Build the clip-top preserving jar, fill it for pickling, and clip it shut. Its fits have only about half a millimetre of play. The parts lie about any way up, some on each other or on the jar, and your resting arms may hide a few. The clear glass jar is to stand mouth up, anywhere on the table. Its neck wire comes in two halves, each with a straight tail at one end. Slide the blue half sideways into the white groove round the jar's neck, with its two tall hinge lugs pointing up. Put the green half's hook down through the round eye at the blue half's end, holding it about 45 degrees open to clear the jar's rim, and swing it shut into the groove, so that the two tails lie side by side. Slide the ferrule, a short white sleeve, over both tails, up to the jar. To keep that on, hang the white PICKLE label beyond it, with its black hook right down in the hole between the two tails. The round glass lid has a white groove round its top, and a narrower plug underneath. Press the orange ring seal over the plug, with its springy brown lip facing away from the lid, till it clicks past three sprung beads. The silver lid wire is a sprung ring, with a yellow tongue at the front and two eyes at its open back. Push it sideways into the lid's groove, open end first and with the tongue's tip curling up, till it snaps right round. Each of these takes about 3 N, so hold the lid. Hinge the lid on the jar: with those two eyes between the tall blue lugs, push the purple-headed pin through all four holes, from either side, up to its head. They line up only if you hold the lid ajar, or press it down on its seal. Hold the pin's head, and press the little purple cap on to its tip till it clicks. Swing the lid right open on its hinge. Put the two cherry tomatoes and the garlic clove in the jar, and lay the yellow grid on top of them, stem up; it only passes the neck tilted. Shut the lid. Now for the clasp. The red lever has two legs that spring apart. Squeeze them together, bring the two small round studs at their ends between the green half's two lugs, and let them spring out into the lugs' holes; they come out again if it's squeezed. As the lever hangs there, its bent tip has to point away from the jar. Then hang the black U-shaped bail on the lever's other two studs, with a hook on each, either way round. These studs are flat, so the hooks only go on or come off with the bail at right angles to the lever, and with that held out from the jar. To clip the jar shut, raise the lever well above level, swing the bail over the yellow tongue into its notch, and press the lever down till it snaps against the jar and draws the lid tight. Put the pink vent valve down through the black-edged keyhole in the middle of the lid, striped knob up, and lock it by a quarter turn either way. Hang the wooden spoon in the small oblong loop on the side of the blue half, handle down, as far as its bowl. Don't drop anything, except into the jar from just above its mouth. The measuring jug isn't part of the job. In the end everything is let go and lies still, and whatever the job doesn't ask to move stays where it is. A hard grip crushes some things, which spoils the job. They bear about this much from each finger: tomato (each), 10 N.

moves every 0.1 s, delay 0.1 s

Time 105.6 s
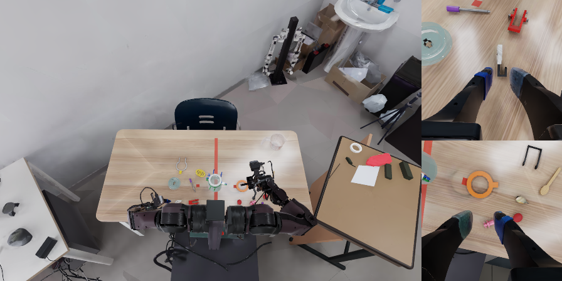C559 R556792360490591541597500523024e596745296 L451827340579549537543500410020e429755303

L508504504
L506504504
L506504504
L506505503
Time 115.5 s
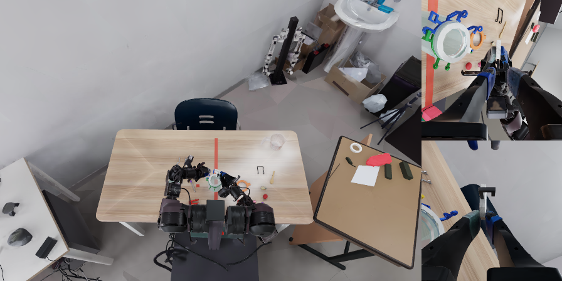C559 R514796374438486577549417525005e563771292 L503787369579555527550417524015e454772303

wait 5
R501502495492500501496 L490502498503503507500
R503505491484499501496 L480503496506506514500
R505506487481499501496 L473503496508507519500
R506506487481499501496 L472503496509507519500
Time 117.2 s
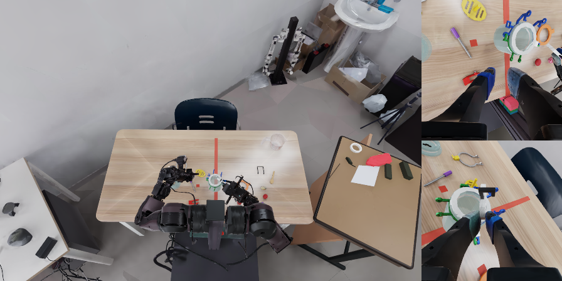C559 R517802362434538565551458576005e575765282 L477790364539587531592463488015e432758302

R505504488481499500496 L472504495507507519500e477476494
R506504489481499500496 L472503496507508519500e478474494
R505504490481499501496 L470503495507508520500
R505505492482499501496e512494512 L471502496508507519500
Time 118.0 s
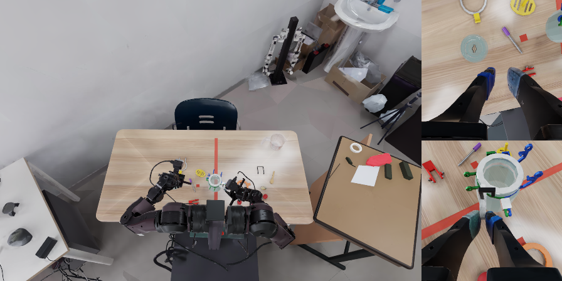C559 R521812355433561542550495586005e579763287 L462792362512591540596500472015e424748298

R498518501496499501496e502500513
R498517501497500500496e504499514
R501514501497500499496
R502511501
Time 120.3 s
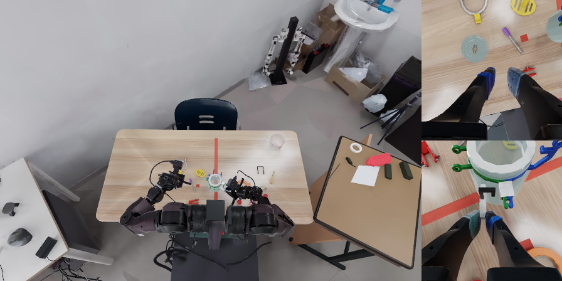C559 R522821358428563529539502592005e580762299 L462792362512591541596500472015e424748298

R505500504501492498496e509489519
R504503504500497498496e508490517
R504504504
R504504506
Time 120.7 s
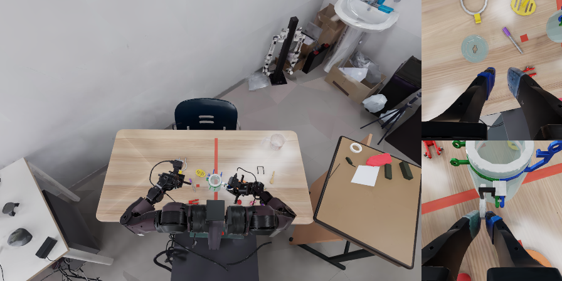C559 R524822359427564524532501595005e582760305 L462792362512591541596500472015e424748298

R501503504
R499502501e501498505
R497501498e501498504
R498500499
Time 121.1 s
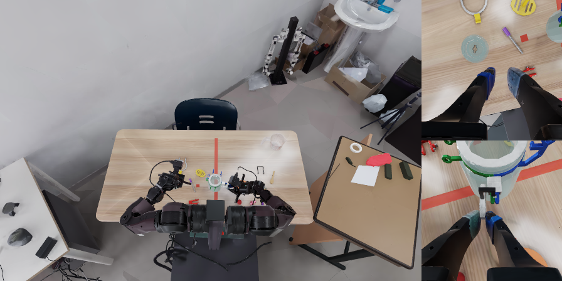C559 R524822360427564524532501595005e582759307 L462792362512591541596500472015e424748298

hold
hold
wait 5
R500502500501499500496
R500503500
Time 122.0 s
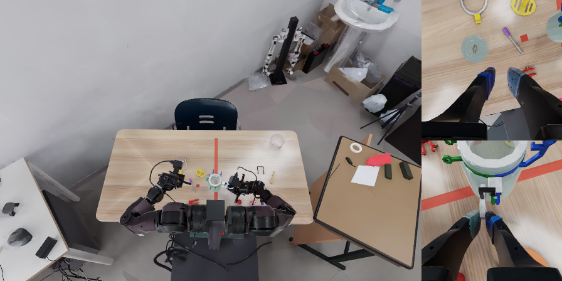C559 R524822360427564524532501595005e582759307 L462792362512591541596500472015e424748298

R501505500
R499505501e501496508
R498506501e501496510
R501508498
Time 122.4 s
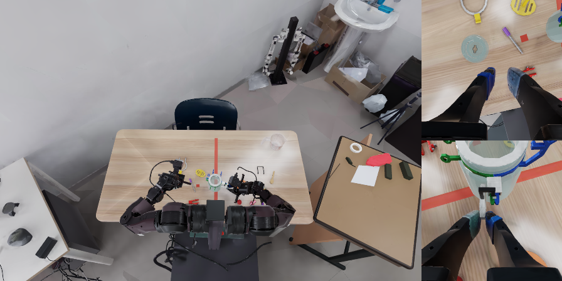C559 R524824361426563524531500595005e582759309 L462792362512591541596500472015e424748298

R502508498
R502508499
R502506500
R502504500
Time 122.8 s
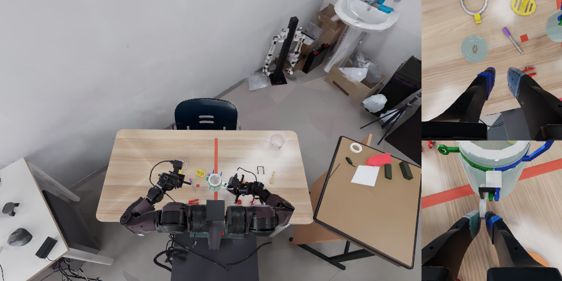C559 R524826361426563524532501595005e582759310 L462792362512591541596500472015e424748298

R501502499
R501502499
R501502499
R501502499
R501502499
R501502499
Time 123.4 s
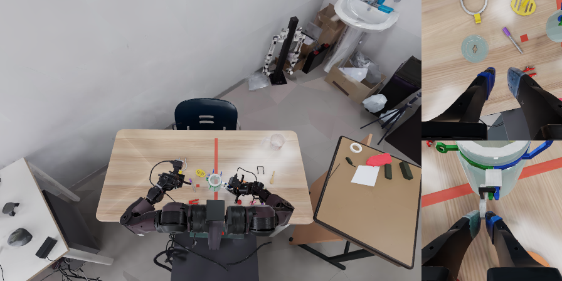C559 R524826361427563524531500595005e581759310 L462792362512591541596500472015e424748298

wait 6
R500500500500499499514
R500500500500499499511
R500500500500500500508
R498497502
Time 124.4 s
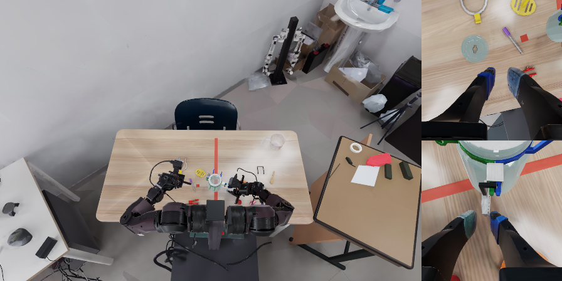C559 R525827360428565523531500595015e581759310 L462792362512591541596500472015e424748298

R498497501
R499498501
R499498501
R499499501
R499499501
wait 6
R504496498
R509492497
R519487495
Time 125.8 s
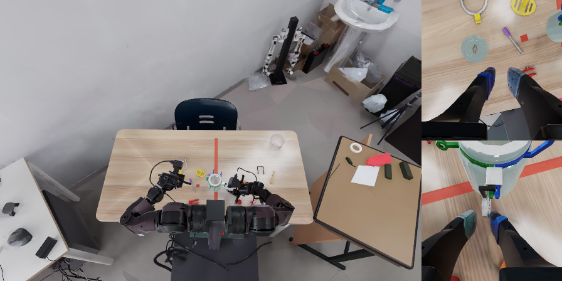C559 R525825361427564524531500595015e583757310 L462792362512591541596500472015e424748298

R527483493
R526490496497502493540e519480498
R521497500494504486540e513483503
R516499504494504484540
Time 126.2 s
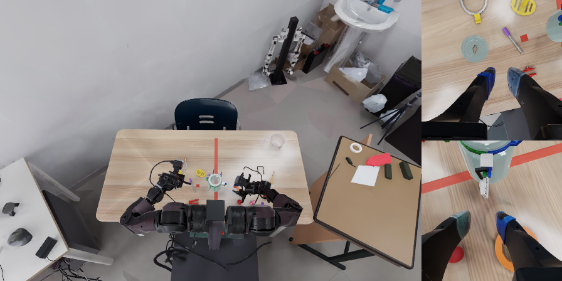C559 R535821359434572523534502594047e588752308 L462792362512591541596500472015e424748298

R513497507494504486537
R516499507494505485525
R517499509495505484511
R516498510495505485500
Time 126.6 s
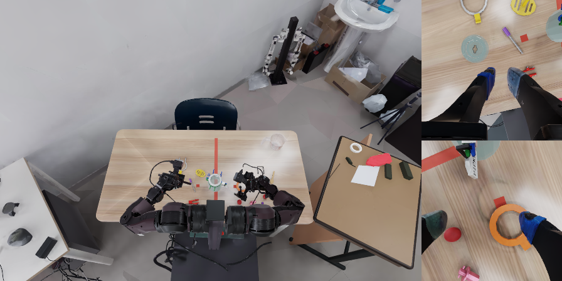C559 R541821361453586519541503591084e589750311 L462792362512591541596500472015e424748298

R515498510494505485500
R511498509495504487500e495497514
R508498508496503489500e495497513
R509500505496503490500
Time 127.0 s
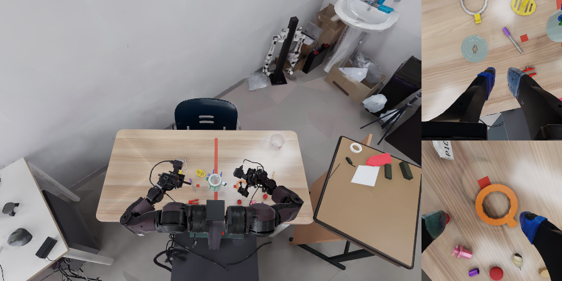C559 R547821365471595514547501588084e588749315 L462792362512591541596500472015e424748298

R504500503498502495500
R504500502498501496500
R507501502497502494500
R507501503497503492500
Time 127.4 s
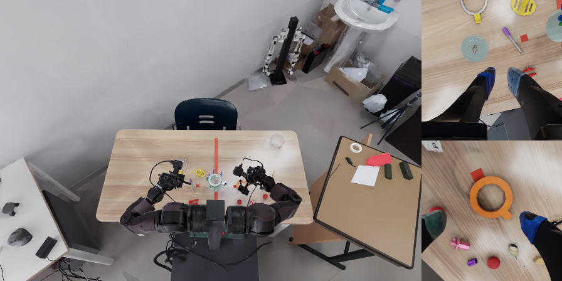C559 R549821366479597511550501587084e587749317 L462792362512591541596500472015e424748298

R507501503496503492500
R504501502497501495500
R502501502
hold
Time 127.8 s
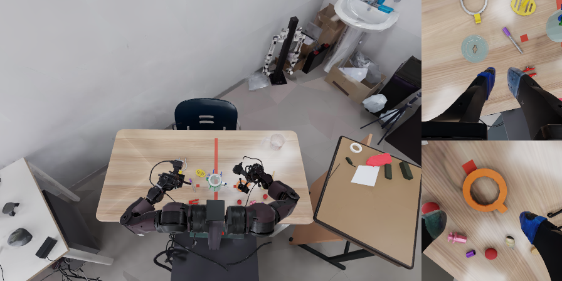C559 R551820367486599509552500586084e585749319 L462792362512591541596500472015e424748298

R501501499
hold
hold
hold
